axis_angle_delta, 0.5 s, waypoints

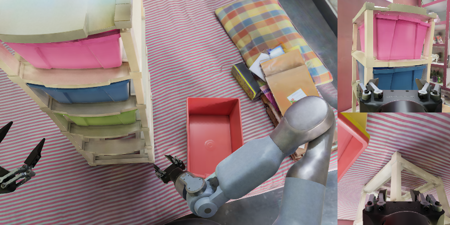R 373 26 195, 62 33 -71, -47 88 0, 51. L 357 293 688, 80 -60 1, -60 -80 0, 81. Camera 106 45 1241, 40 -7 -91, -19 -98 0

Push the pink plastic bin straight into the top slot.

done
